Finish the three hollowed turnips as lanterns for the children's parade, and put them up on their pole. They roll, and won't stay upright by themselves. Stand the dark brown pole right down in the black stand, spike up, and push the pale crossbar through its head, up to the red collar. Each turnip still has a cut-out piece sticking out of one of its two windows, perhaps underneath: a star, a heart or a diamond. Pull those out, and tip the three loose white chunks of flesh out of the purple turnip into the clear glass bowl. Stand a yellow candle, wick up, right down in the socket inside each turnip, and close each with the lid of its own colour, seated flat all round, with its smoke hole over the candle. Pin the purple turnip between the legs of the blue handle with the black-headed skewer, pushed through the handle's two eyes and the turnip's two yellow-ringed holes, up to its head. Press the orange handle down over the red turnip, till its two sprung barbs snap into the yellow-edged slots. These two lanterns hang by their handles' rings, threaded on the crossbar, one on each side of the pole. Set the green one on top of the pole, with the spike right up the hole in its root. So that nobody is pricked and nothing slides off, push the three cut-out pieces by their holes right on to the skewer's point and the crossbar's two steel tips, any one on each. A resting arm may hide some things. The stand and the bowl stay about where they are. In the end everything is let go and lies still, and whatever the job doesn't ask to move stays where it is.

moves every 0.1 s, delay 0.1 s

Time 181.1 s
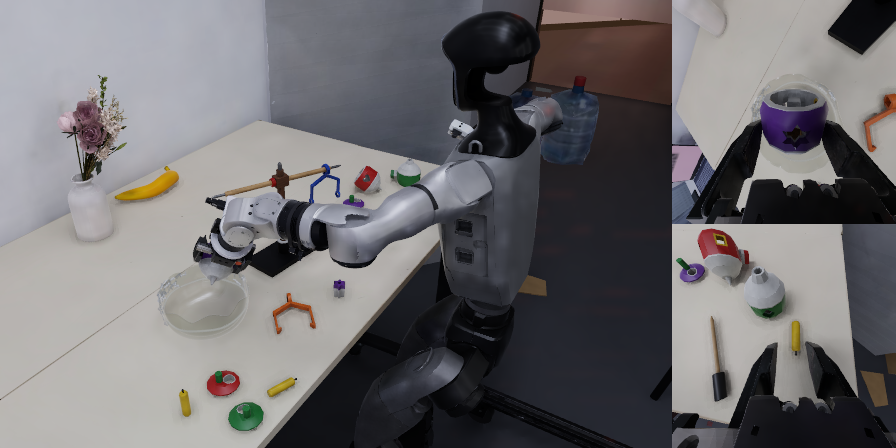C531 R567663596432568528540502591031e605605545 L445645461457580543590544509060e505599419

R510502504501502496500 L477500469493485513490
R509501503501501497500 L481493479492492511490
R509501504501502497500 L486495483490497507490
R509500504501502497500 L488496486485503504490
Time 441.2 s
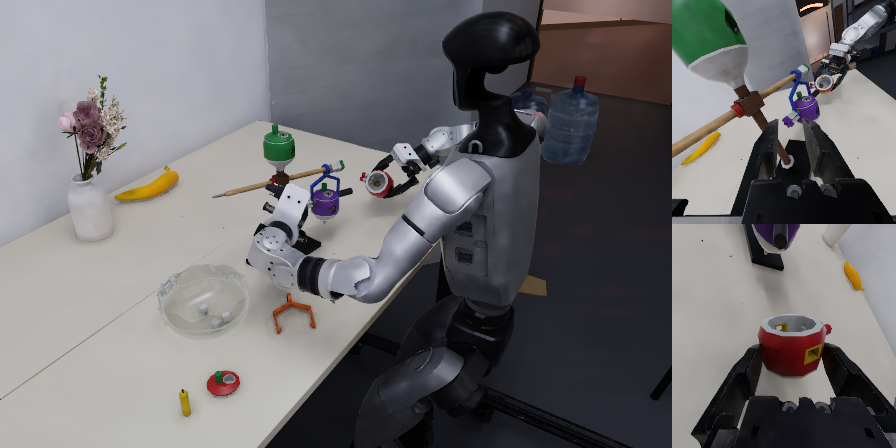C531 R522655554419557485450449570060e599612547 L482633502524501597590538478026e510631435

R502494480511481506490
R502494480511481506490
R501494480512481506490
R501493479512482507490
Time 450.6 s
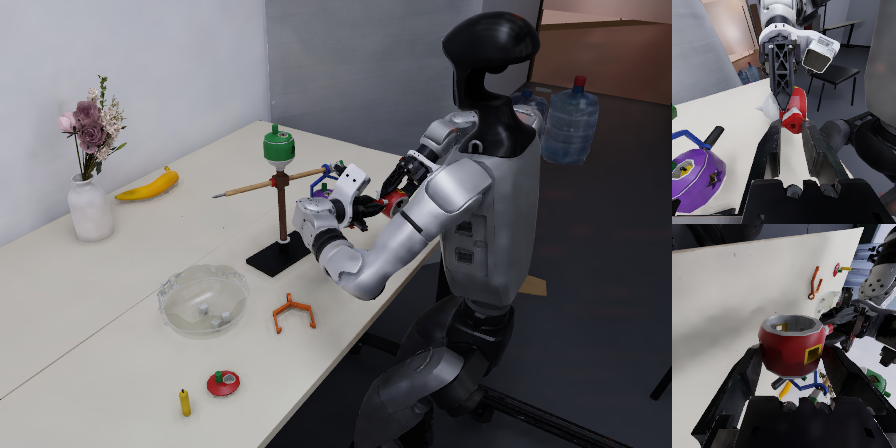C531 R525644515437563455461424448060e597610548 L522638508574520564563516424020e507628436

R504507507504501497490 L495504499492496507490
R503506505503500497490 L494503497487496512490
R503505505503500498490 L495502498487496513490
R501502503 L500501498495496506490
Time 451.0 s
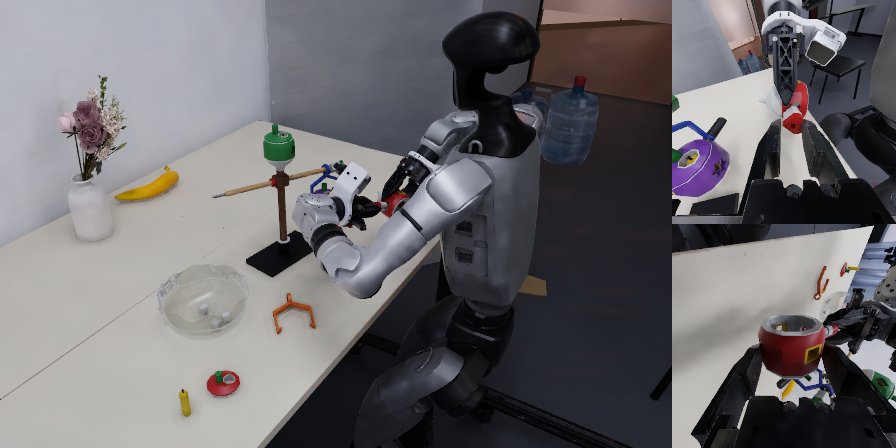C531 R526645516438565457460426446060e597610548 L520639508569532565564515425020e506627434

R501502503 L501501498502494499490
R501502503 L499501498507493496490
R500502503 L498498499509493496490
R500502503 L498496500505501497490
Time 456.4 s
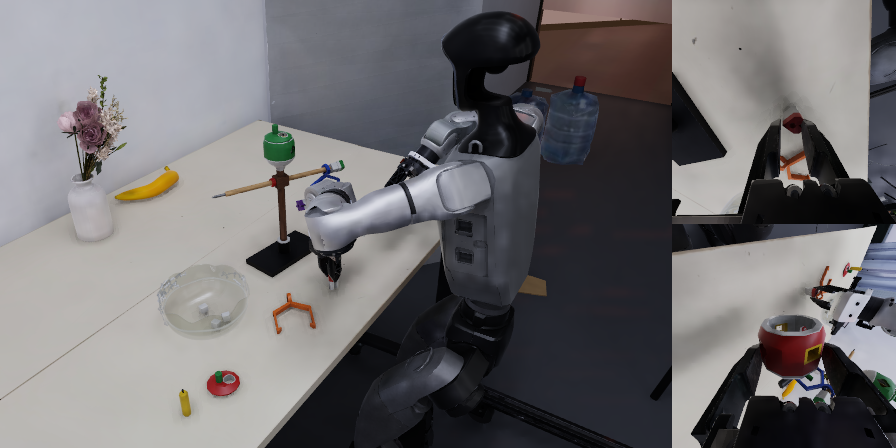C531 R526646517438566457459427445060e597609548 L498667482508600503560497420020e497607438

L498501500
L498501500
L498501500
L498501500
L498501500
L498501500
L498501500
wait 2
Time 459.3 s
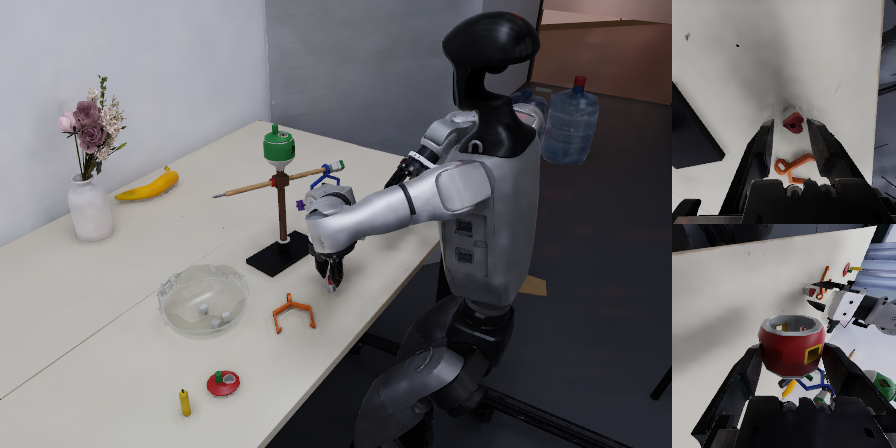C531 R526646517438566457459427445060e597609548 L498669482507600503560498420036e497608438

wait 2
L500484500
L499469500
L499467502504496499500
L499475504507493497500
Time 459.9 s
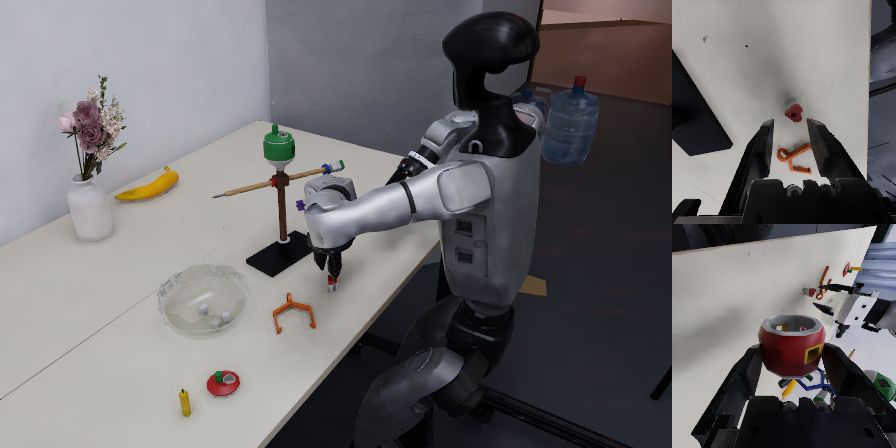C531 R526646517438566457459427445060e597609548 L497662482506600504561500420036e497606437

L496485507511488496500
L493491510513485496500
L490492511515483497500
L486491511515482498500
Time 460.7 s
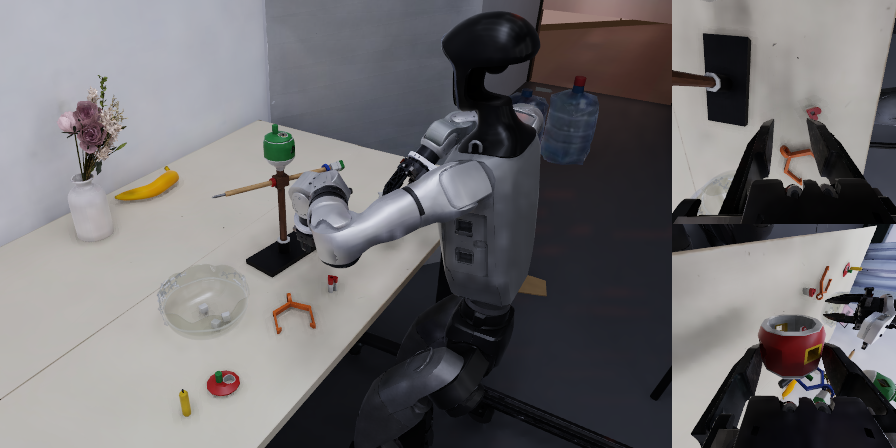C531 R526646517438566457459427445060e597609548 L491655487505594534585514449036e500606429

L477484502513479499500
L476484499513479498500
L475483496512479499500
L474483494511479499500
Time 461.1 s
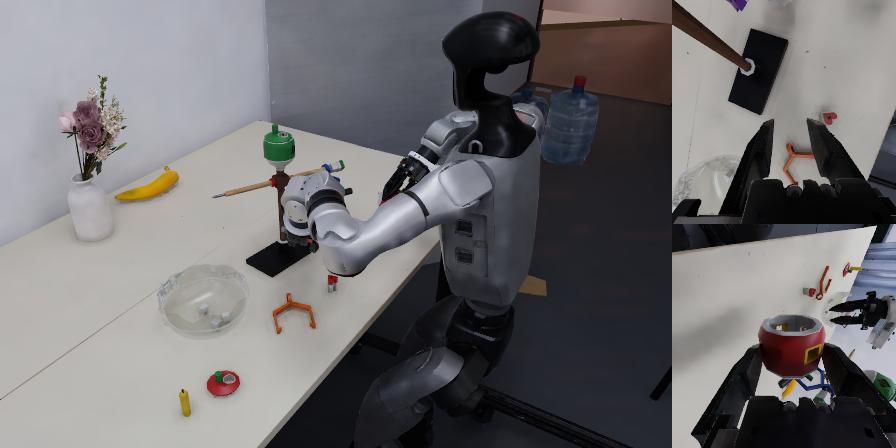C531 R526646517438566457459427445060e597609548 L483651487497588548595518474036e502607424

L473483491511478499500
L472483488510478499500
L471483484509477499500
L471483482509477499500
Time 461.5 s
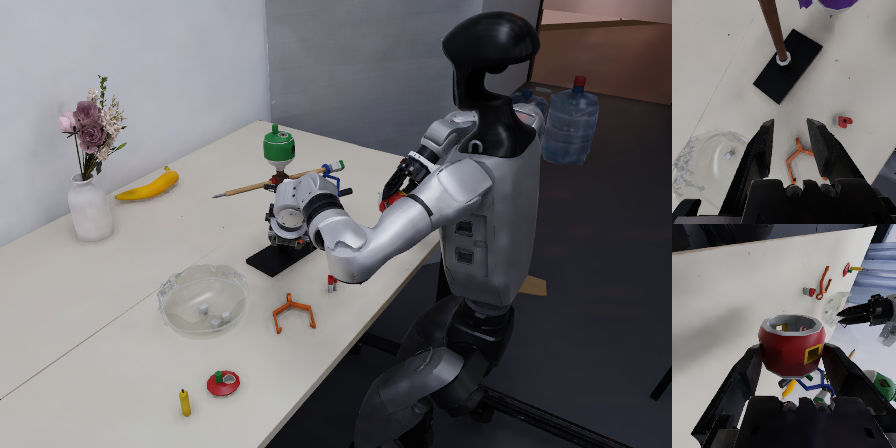C531 R526646517438566457459427445060e597609548 L475647483484582555598518501036e504608421

L471485477508477499500
L471485475507477499500
L471485472507477499500
L472487470506476499500
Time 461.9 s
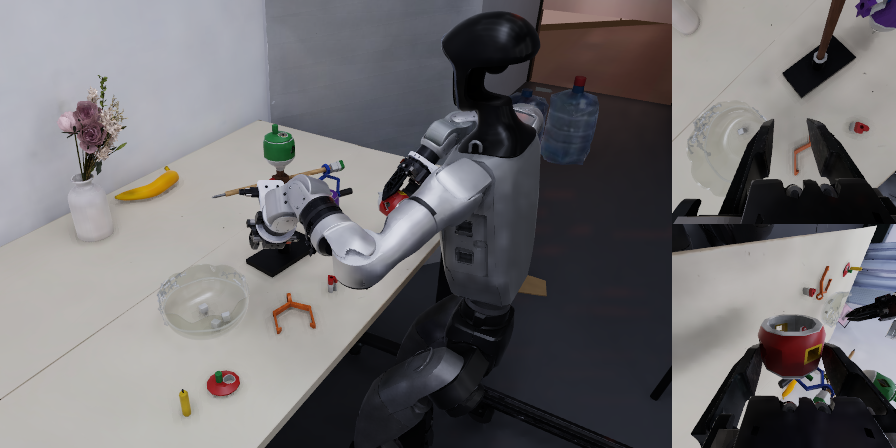C531 R526646517438566457459427445060e597609548 L465643476471578556595515529036e507608418

L473489466505476499500e506505494
L475490464504476499500e505505496
L476492461504476499496
L476493459503476499500
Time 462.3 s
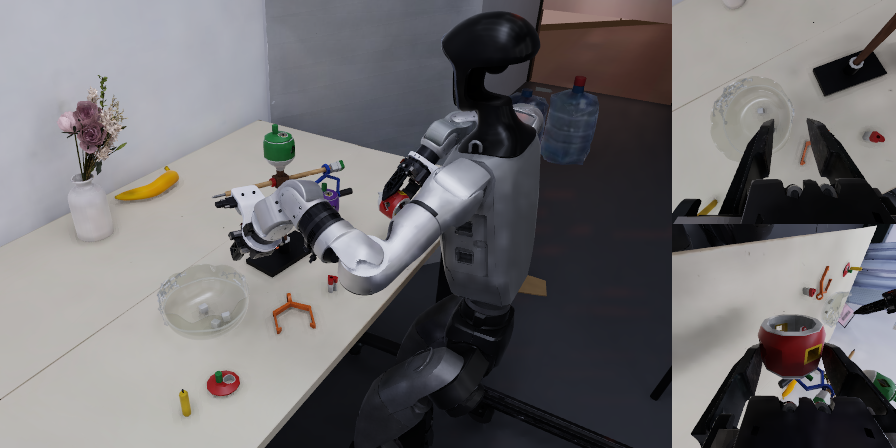C531 R526646517438566457459427445060e597609548 L457640464457576550583511555035e509610416

L486496474502485499500
L488498473502485498500
L487500467501482498500
L490500473501485498500
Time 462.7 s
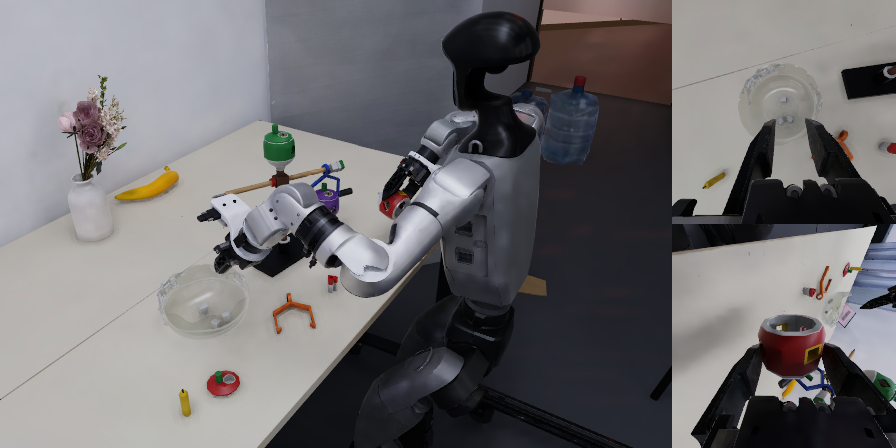C531 R526646517438566457459427445060e597609548 L451639454448575541569509572033e510610414

L491501472501484498500
L491503466501482498500
L493502472501486498500
L493503471501485499500
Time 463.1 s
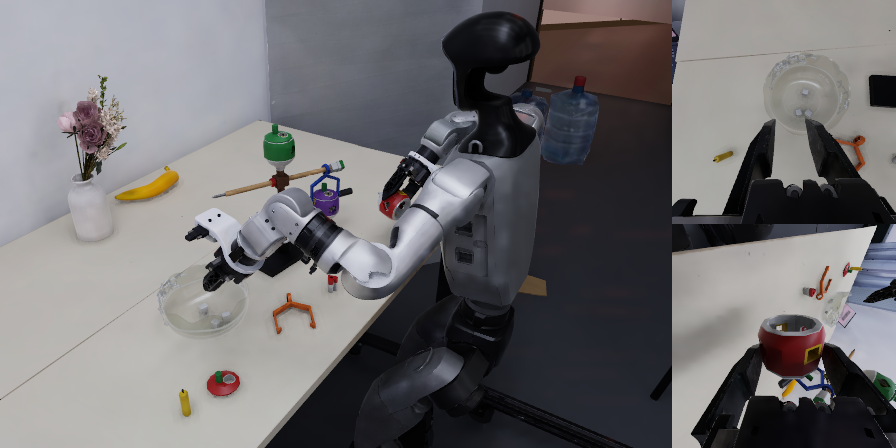C531 R526646517438566457459427445060e597609548 L448640443443576531554506584033e511612414

L492504466500482498500
L492507459500477498500e504499496
L494508457500476497500e504499496
L496509461502477498500
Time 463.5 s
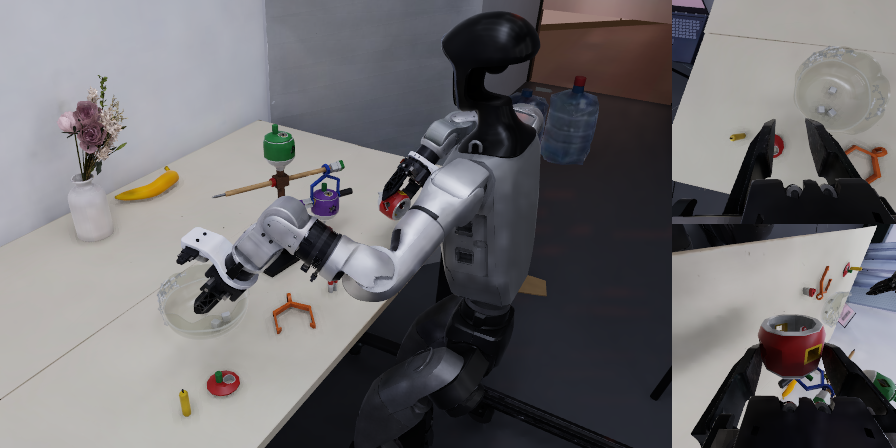C531 R526646517438566457459427445060e597609548 L445643431440578517533505594033e511613414

L495508462502477499500
L497511463501477498500
L499511464500477498500
L499506476500485499500
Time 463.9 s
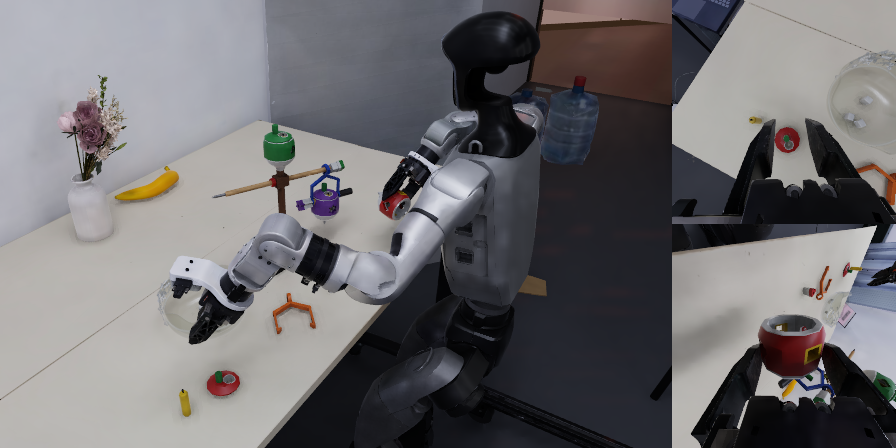C531 R526646517438566457459427445060e597609548 L444647419439579502506502600033e512615414

L500506478500487499500e501499498
L500506479500487499500e501498498
L499506481501487500500
L499504487500491500500
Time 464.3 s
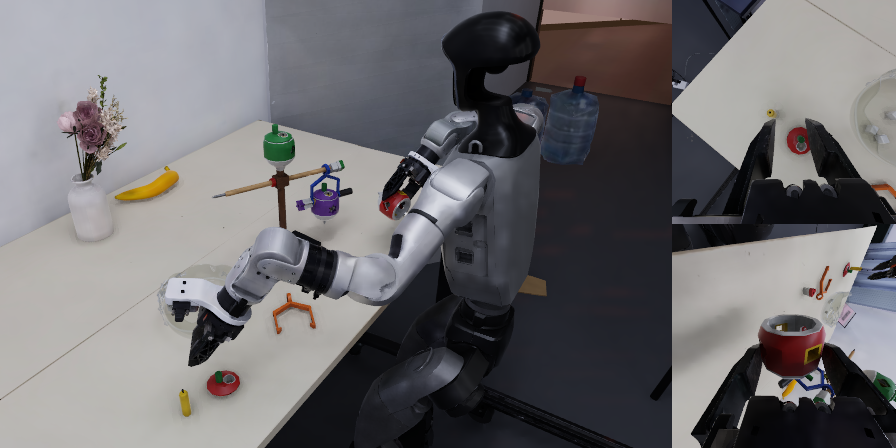C531 R526646517438566457459427445060e597609548 L444650411441581492488501599033e512616415

L499502490500492501500
L498502490500493501500
L499502490500493501500
L499501490500493500500
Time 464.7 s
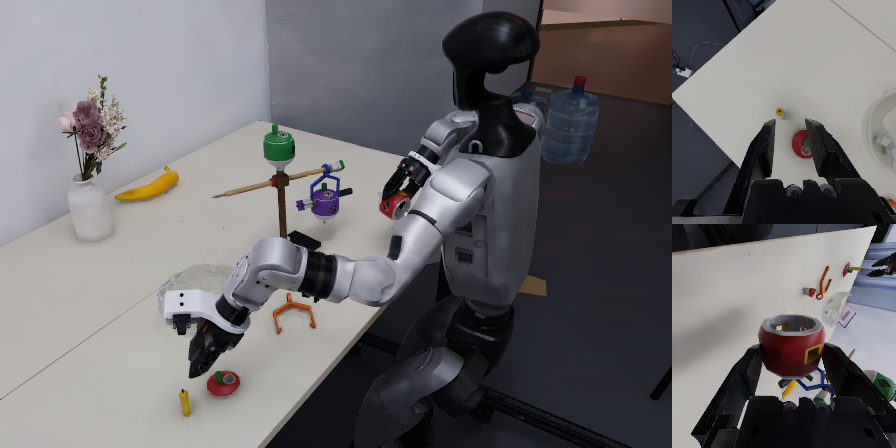C531 R526646517438566457459427445060e597609548 L444653408443581487479500598033e511617416

L499501490500493500500
L499502490500493500500
L499502491499494500500
L499500494499497501500
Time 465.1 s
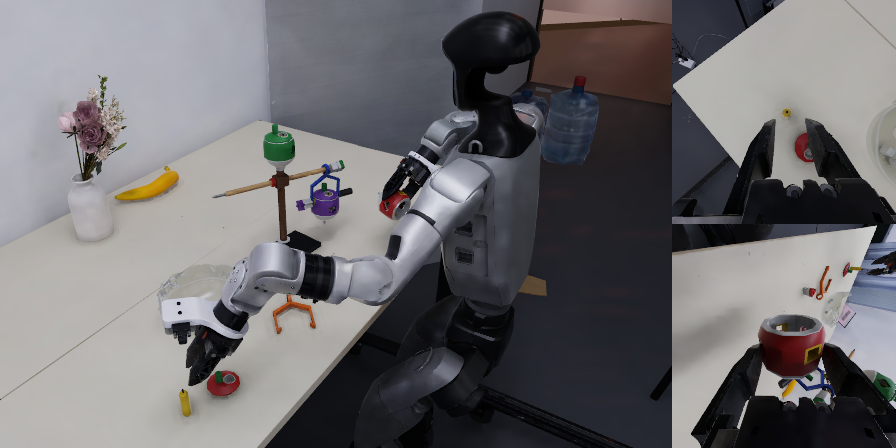C531 R526646517438566457459427445060e597609548 L444654405445582484470499596033e511617416

L499498496
L499497497
L499497498
L499497498
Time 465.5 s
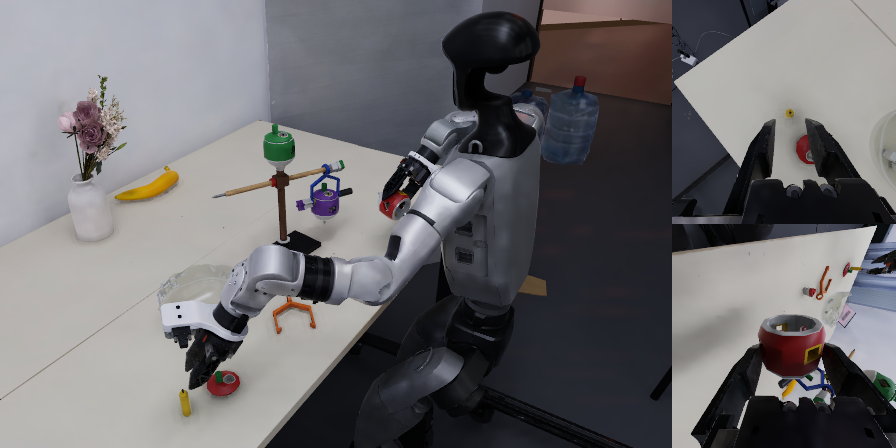C531 R526646517438566457459427445060e597609548 L444654404445582483468499595033e511617417

L499497498
L499497498
L499497498
L499497498
L499497498
L499497498
L499497498
L499497498
L499498499
L499498499
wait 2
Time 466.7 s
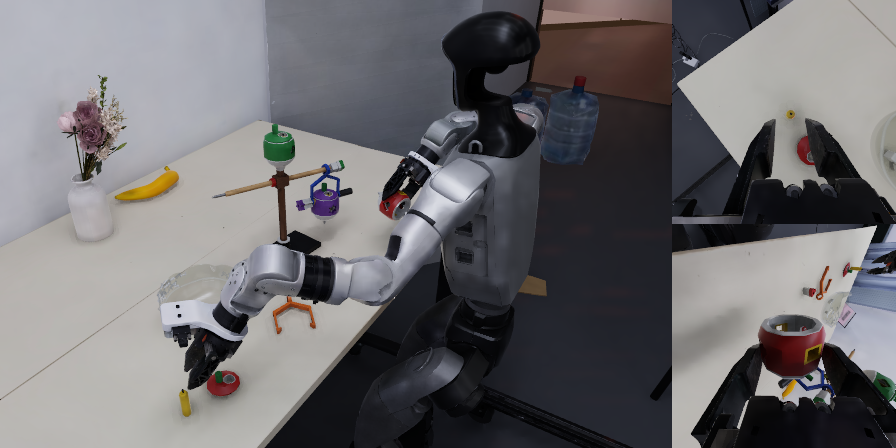C531 R526646517438566457459427445060e597609548 L444654404445581482469500595033e511617417

L499507499
L498513499
L498517499499501500500
L499516500
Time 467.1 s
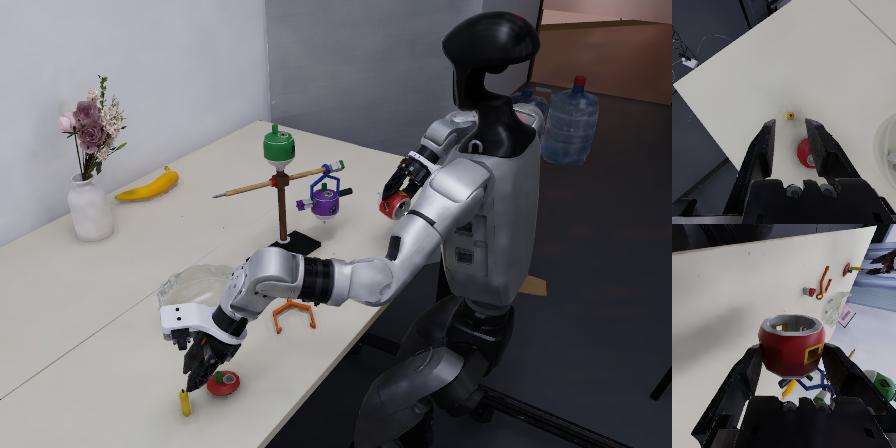C531 R526646517438566457459427445060e597609548 L443656404444581482469499595033e511618417

L498513498
L497511498
L497510498
L496509497
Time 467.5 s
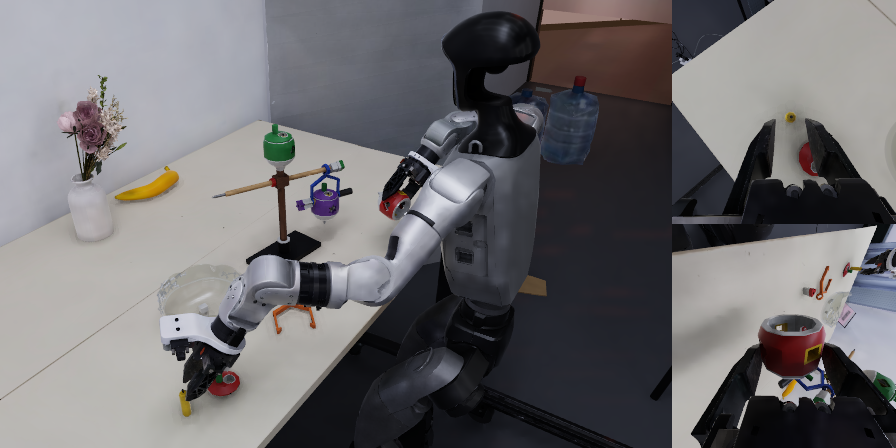C531 R526646517438566457459427445060e597609548 L442660404444581483470500595033e510618418

L497509498
L497508498
L499504498
L500503499
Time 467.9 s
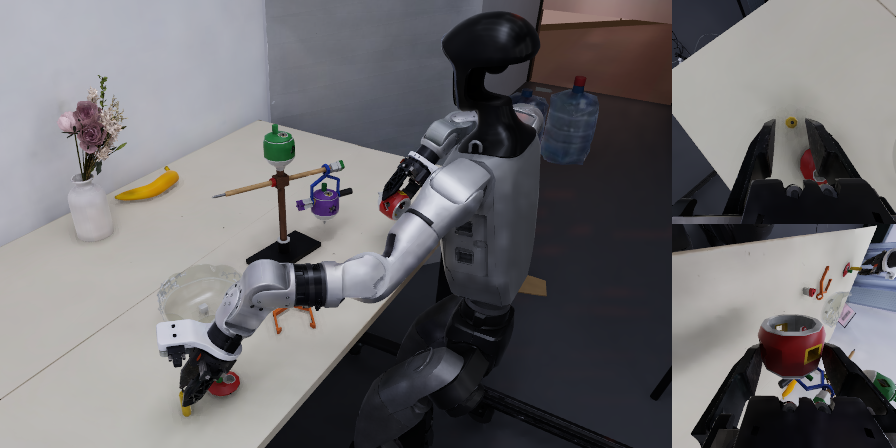C531 R526646517438566457459427445060e597609548 L441663404444581482470500595033e509618419

hold
hold
L500501500500500500468
L500501500500500500468
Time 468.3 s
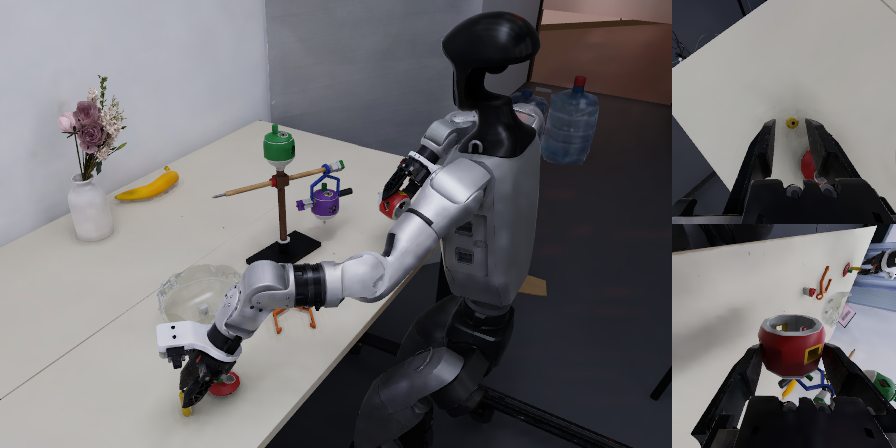C531 R526646517438566457459427445060e597609548 L441663403444581482470500595025e509618419

L500500500500500500482
L501501500500500499488
L501501500500500499488
L501501500500500499488
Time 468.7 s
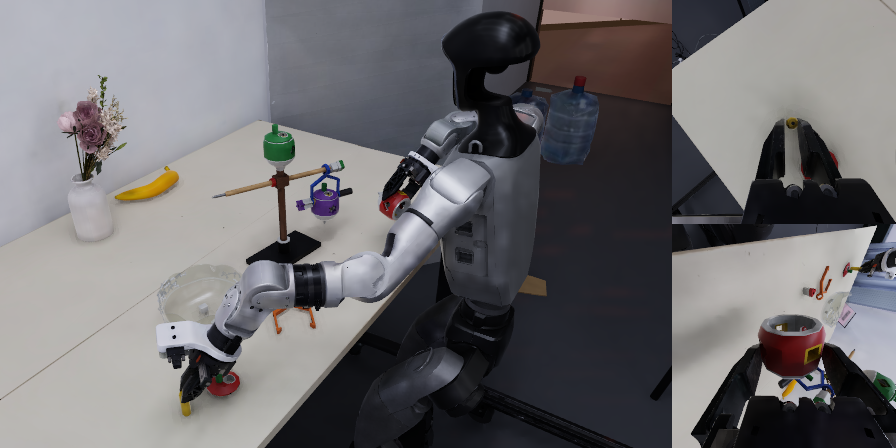C531 R526646517438566457459427445060e597609548 L441663403444581482470500595012e509618419

hold
hold
hold
hold
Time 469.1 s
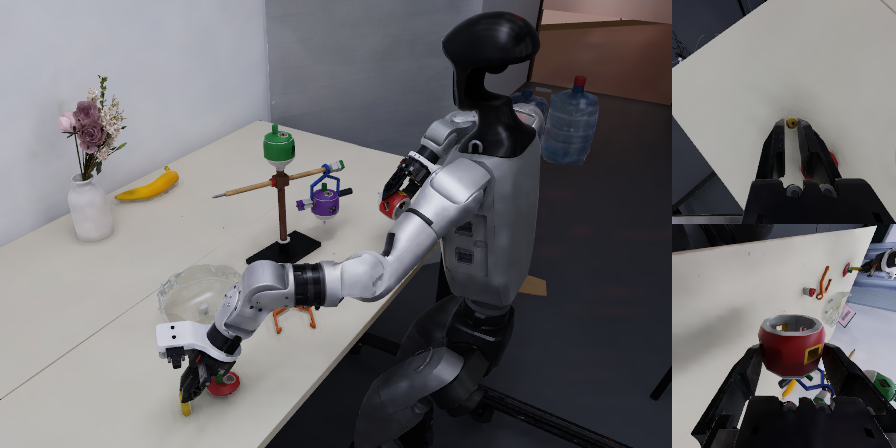C531 R526646517438566457459427445060e597610548 L441663403444581482470500595012e509617419

R499502498494502495490 L502486500
R498504497488504491490 L503471501500502500490
R497506495482505488490 L508468512500509504490
R499508495481505487490 L514473522500515507490
R499507494481505486490 L517477531501520509490
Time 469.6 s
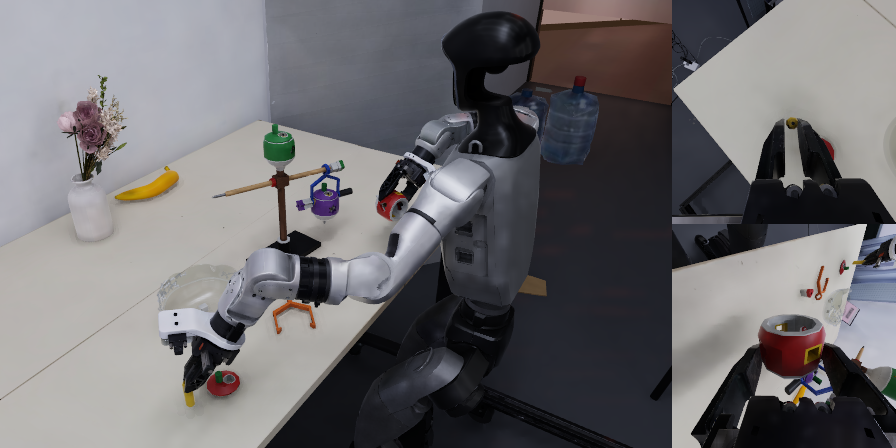C531 R525647516443566452450425457060e594611549 L444657404444581483475503597012e512617416

R499507494481505486490 L516474534503522511490
R498506494481505487490 L516475533502522511490
R498506495481505487490 L517477533503523510490
R497505495481505487490 L517479533503523510490
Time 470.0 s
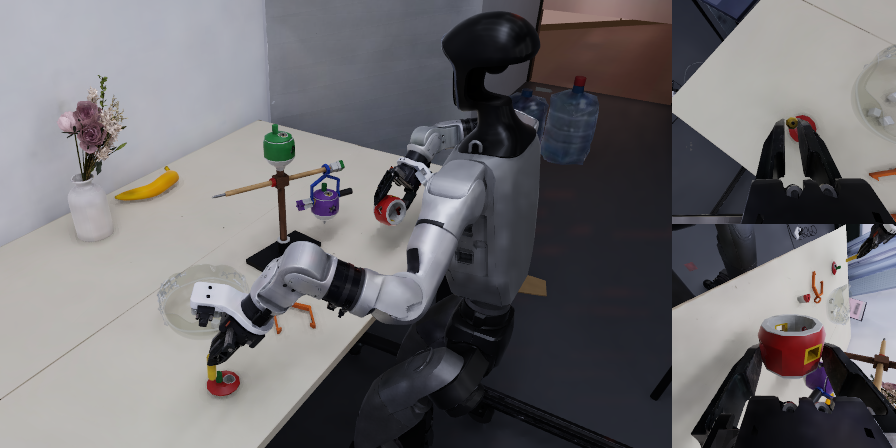C531 R524649514450563441435427477060e591614549 L452651413435576499500502600012e522621409

R497504494481505488490 L518481531503522509490
R497504494481505488490 L517480531504522509490
R497504494481505488490 L517481530503521509490
R496503495481505488490 L517482529503521509490
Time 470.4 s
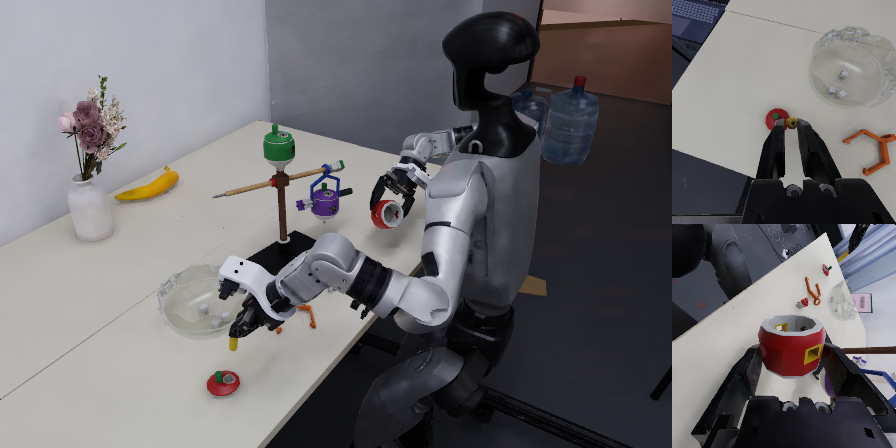C531 R523652513455557431424436497060e587618548 L459647424433571520528500596012e530620405

R496503495481505488490 L517482528503521509490
R496502495481505488490 L517484527503521508490
R496502495481505488490 L517484526503521508490
R496503496481505488490 L517485526503521508490
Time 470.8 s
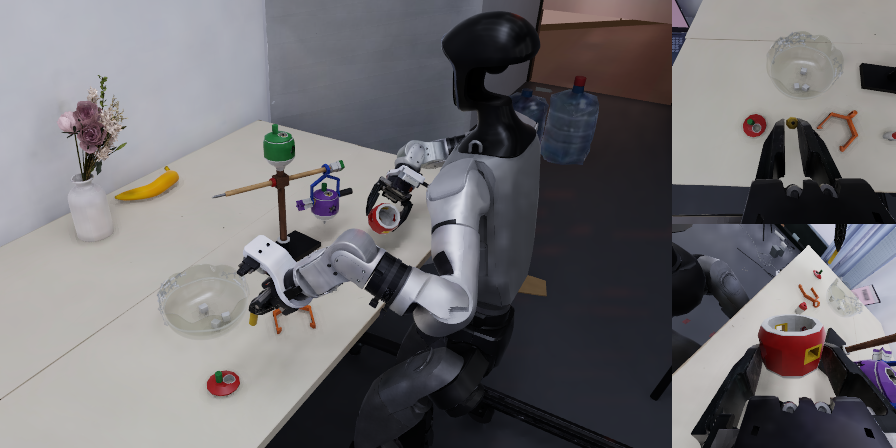C531 R522654511458547423415450515060e584622547 L466643435436566540553500585012e535617402

R495503496481505489490 L518486526503521508490
R495502496482505489490 L518487526503521507490
R495502496482505488490 L518488525502521507490
R495502496482505488490 L519490525502521506490
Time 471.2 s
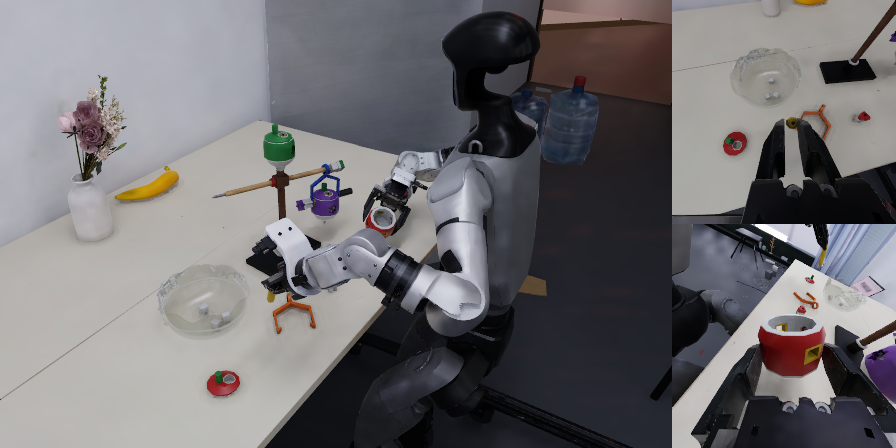C531 R521655510459536416410468530060e582625544 L473639445445561558573502568012e538615401

R495503496481505488490 L519490526502522506490
R496501497488503493490 L520491526501522505490
R498499498494501497490 L520492526501522505490
R500498498 L520493526501521505490
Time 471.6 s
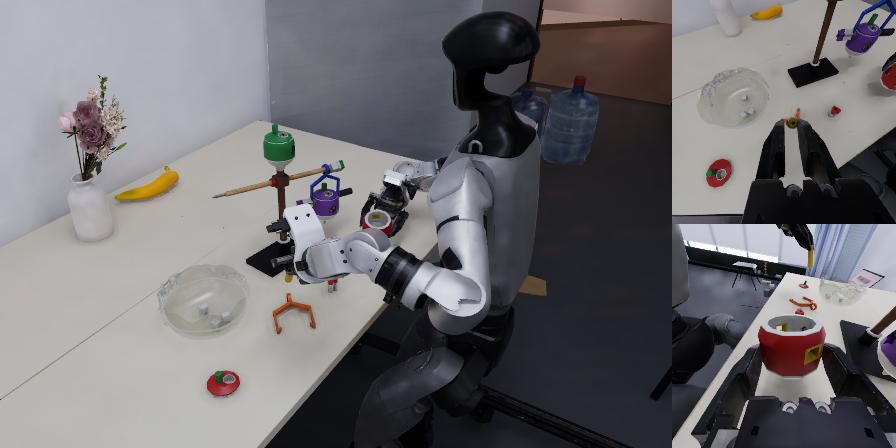C531 R519657509458526413409485540060e580628542 L480637455460557572589505545012e538614400

R500498498 L520493526501521505490
R500498498 L520494526501522505490
R500498498 L520494526501522504490
R500497498 L520495526501521504490
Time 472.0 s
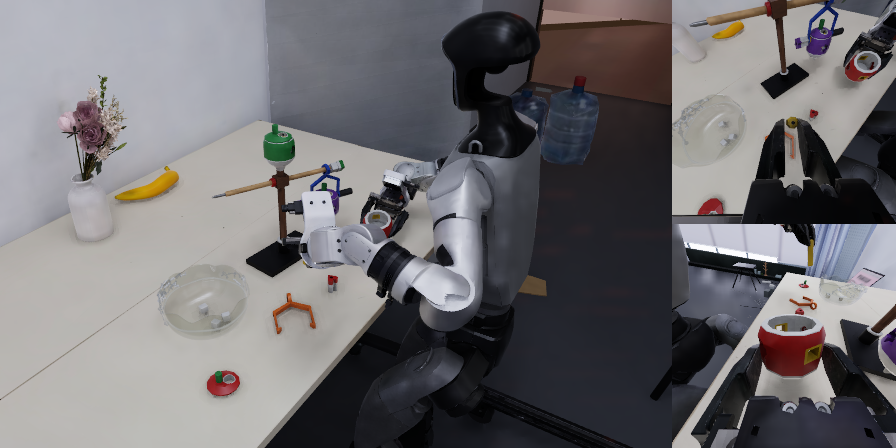C531 R519657509458526413409486540060e580628542 L488635465479555580598510519012e534612401

R500497498 L520496526501521504490
R500497498 L521497526501521504490
R500498498 L521497526500522504490
R500498498 L522498526500521503490
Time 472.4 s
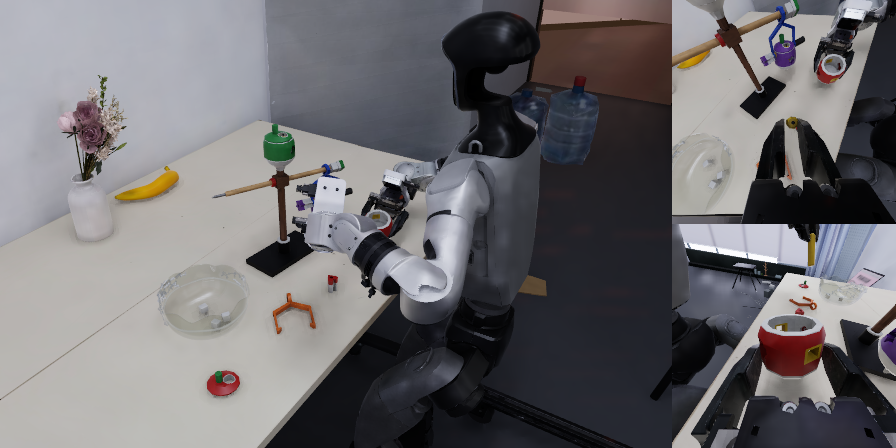C531 R519657509458526413409486540060e580628542 L495633475499555583599515492012e527611403

R500498498 L522498526499521503490
R499498498 L522500526499520502490
R499498498 L522500526499521502490
R499498498 L522502526498521502490
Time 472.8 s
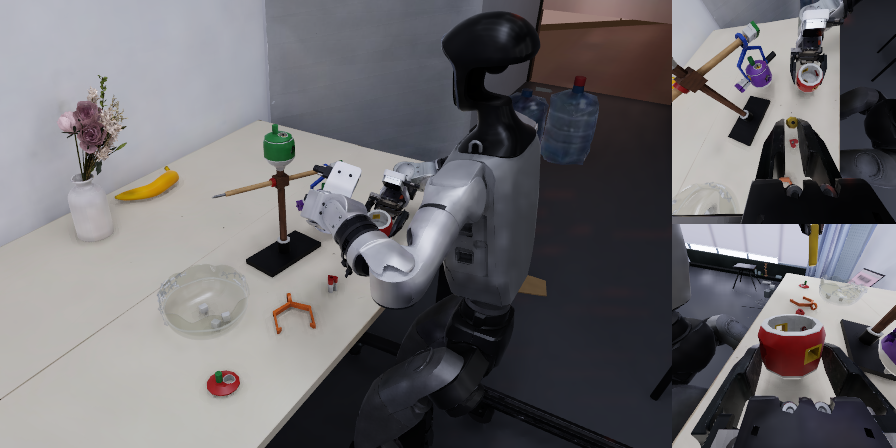C531 R519657509458526413409486540060e580628542 L503632485517557580591521465012e517608408

R499498498 L522504526497520502490
R499498498 L522506525496519502490
R500498499 L521507525495519502490
R499498499 L513506515496512501490
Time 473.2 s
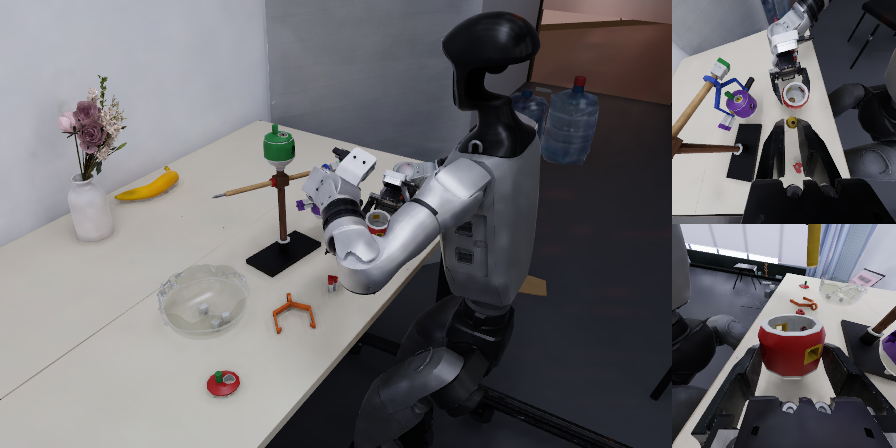C531 R519657509458526413409487540060e580628542 L511631495535560572577525441012e507609417

R499498499 L511506513496510501490
R499498499 L510503514497510502490
R499498499 L510499518499511503490
R499498499 L507500512499508502490
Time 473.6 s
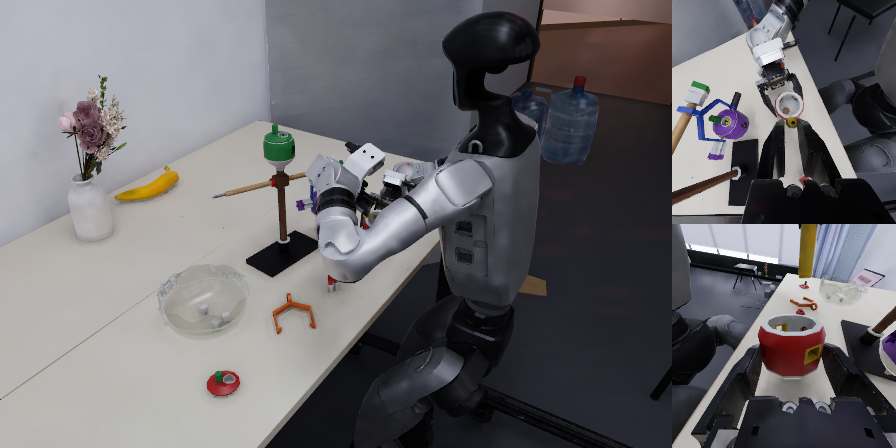C531 R519656509458526413409487539060e579628542 L516632501544565563566524429012e502611426

L504503510500505501490
L503503509500504501490
L502503510501503501490
L502501509502503501490
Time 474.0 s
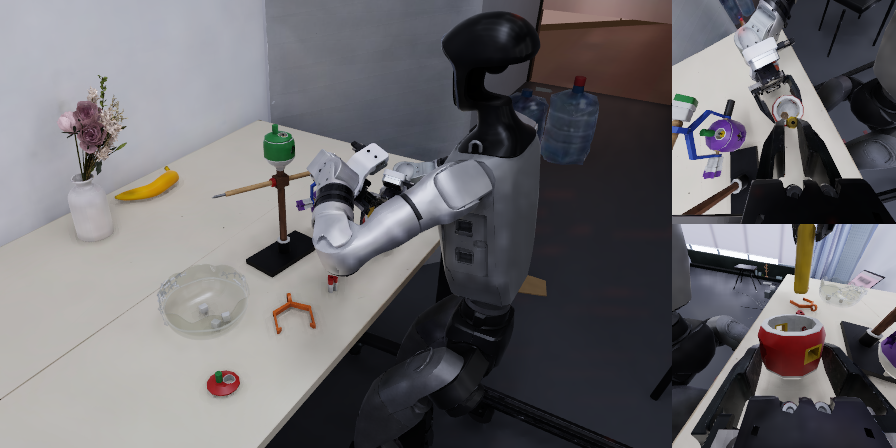C531 R519656508458525413409486539060e579628542 L518635503547567557561523424012e500612432

L502501509502503501490
L503500509502503501490
L503500509502503501490
L501498507502502501490
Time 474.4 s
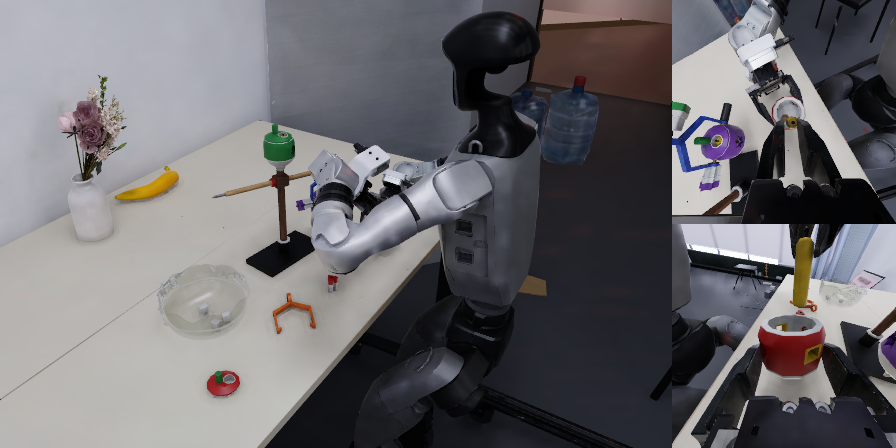C531 R519656508459525413409486539060e579628542 L519637505548568555558523422012e499613434

L500496505503501500490
L500495504503501500490
L501494504503501500490
L500494504
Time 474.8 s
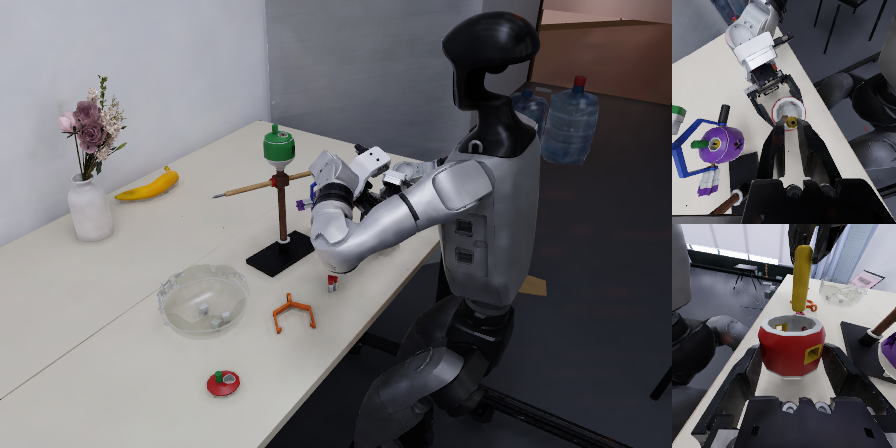C531 R519656508459525413409486539060e579628542 L519637505548569555557523421012e499614435

L500494504
L500494504
L500494505
L500494505503500500490
L500494505
L500495504
L500495504
L500494504
L500495504
L500495504
L500495504
L500495504
L500495504
L500495503
L500496502
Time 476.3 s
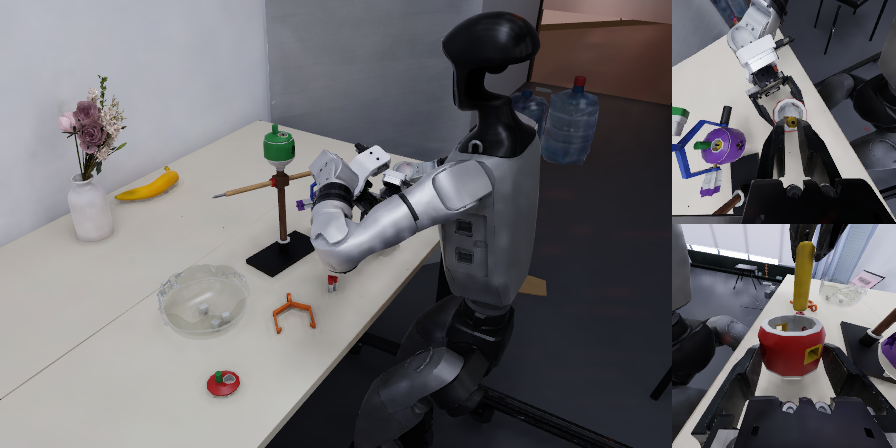C531 R519656508459525413409486539060e579628542 L519637506548568555557524421012e499614435

L500498501
L501498501
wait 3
L501503502
L501508504499500501490
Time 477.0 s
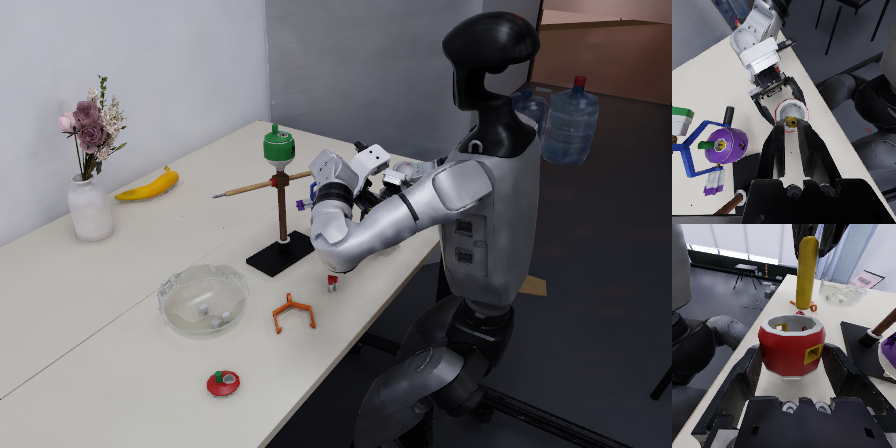C531 R519656508459525413409486539060e579628542 L519636506548567556557524422012e499614435

L501512504
L500514504497499501490
L499513504
L500512503
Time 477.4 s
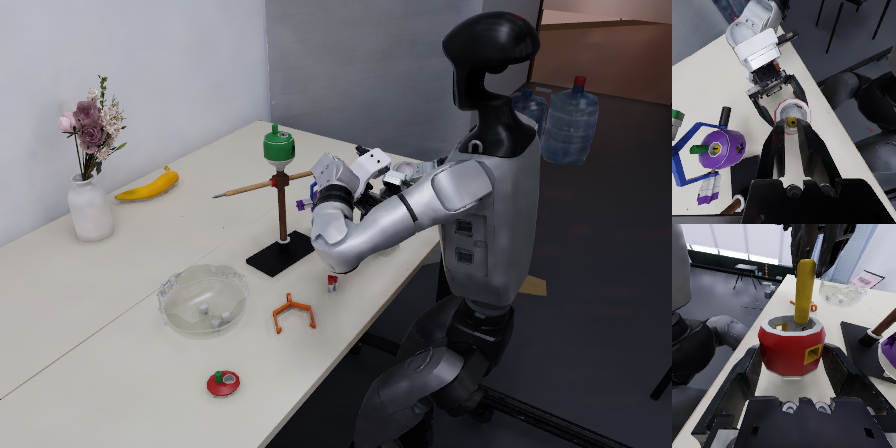C531 R519656508459525413409486539060e579628542 L519640508547568555557524421012e499615437

L500510502498499501490
L501509502
L501509502
L500509503498499501490
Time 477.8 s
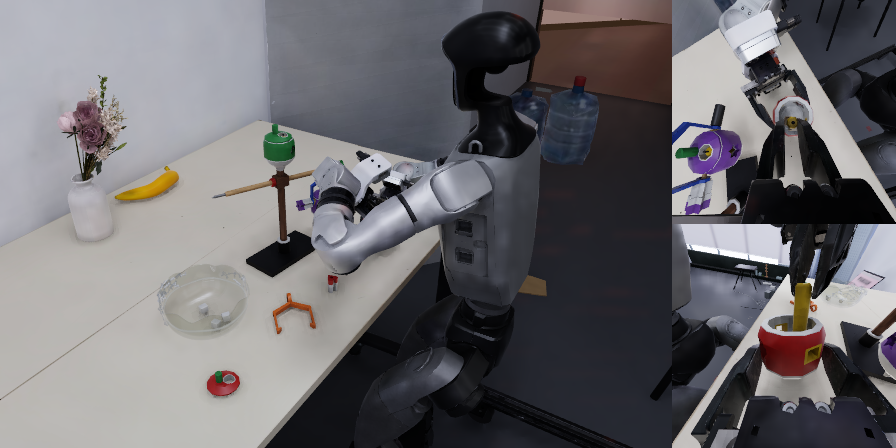C531 R519656508459525413409486539060e579628542 L519643509546570555558523422012e500616438

L501507501
L500504500
hold
hold
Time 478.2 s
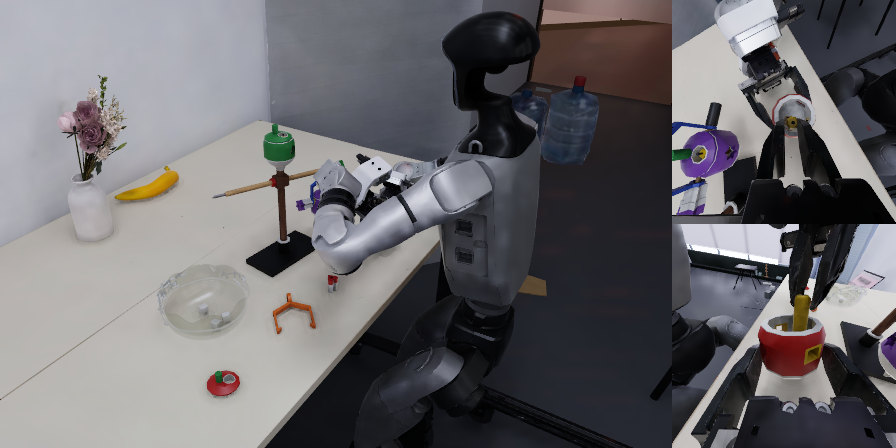C531 R519656508459525413409486539060e579628542 L520645509546571554558522422012e500617439

hold
L499502500
L499502499
hold
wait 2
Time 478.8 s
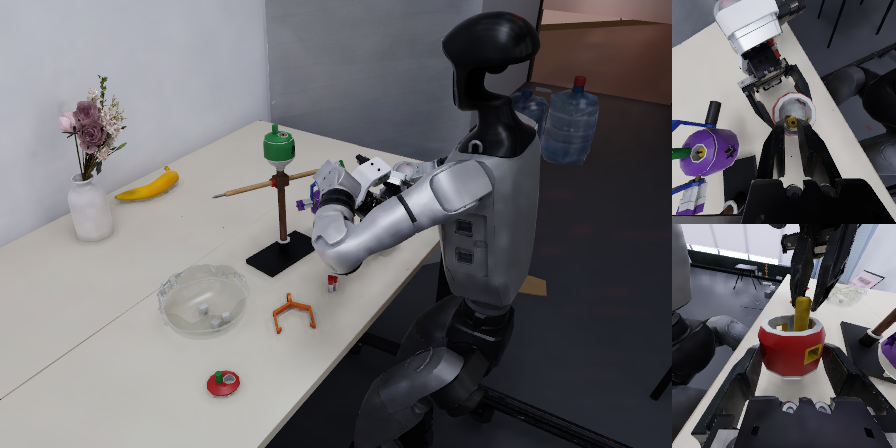C531 R519656508459525413409486539060e579628542 L519645509545571554558522422012e500617439

hold
hold
L500502500
L500502500
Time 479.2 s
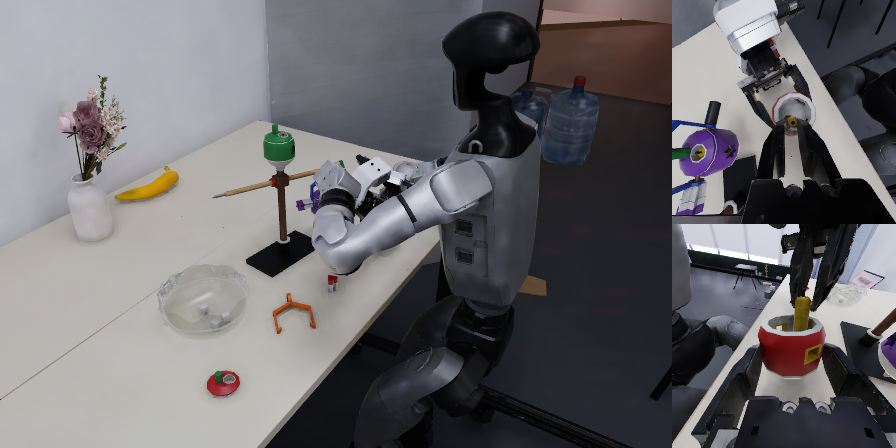C531 R519656508459525413409486539060e579628542 L519645509545571554558522422012e500617439

L500502501
L501502501
L501503501
L501502501
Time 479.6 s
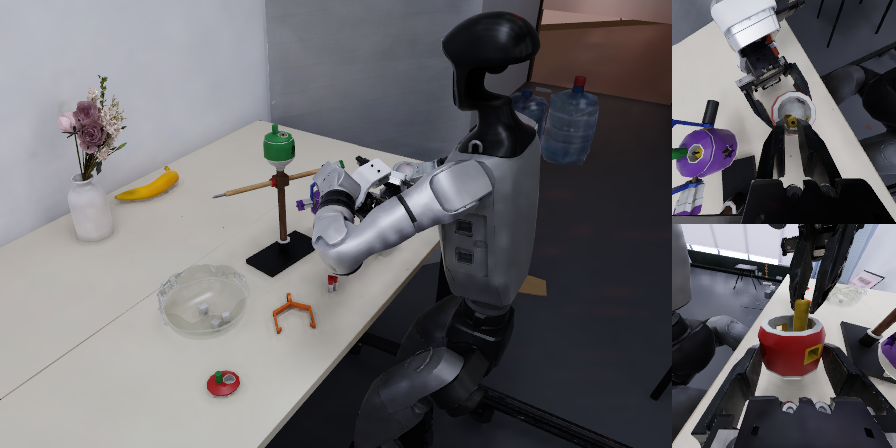C531 R519656508459525413409486539060e579628542 L519646509545571554558522422012e500617439

L500502502
L500502502
L501502502
L501502502
